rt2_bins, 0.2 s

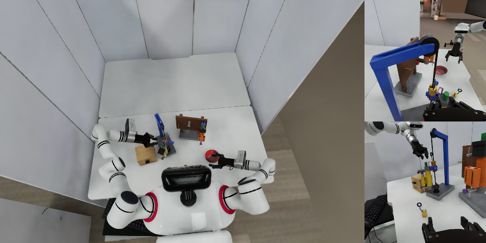R 279 -182 120, 34 87 -35, 91 -40 -12, 64. L 395 156 229, 4 -82 -58, -100 -6 2, 22. Camera -112 20 1326, 49 -3 -87, -10 -100 -2

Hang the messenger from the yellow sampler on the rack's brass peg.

0 128 128 128 128 128 128 0 137 120 134 135 125 117 167
